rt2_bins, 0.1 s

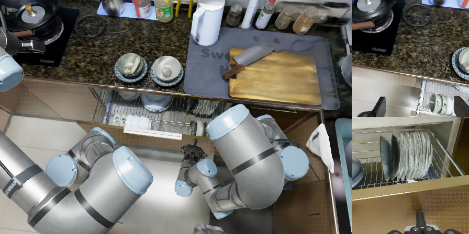R 170 -102 -105, 77 -27 -58, -32 -95 0, 0. L 372 489 415, 47 2 -88, 2 -100 -1, 88. Camera -141 21 1050, 37 -2 -93, -4 -100 1

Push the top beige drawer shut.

0 144 125 128 128 128 128 255 128 128 128 128 128 128 0
